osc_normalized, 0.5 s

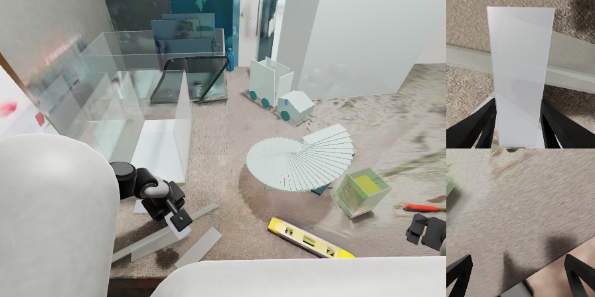R 270 -439 98, 35 -23 -91, -54 -84 0, 89. L 389 225 43, 1 -2 -100, -66 75 -2, 42. Base. Camera 65 58 650, 70 1 -71, -1 -100 -2

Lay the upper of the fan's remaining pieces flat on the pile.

[0.000, 0.000, 0.000, 0.000, 0.000, 0.000, -0.98, 0.121, 0.186, 0.002, 0.022, 0.001, 0.574, 0.38, 0.000, 0.000, 0.000]
